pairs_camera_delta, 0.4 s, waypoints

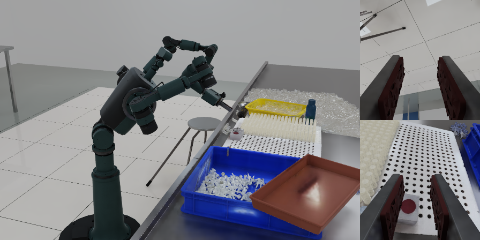R 250 -56 1976, 81 57 -14, -28 15 -95, 19. L 101 -228 2526, -37 74 56, -67 20 -71, 23. Base. Camera 826, 0 -94 -34

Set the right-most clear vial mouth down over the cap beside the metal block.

R: grip=-1 | L: rotation rx=+0.0 ry=+0.1 rz=+0.0 grip=-2 | base forward=+14 left=-7 turn_left=-2.2
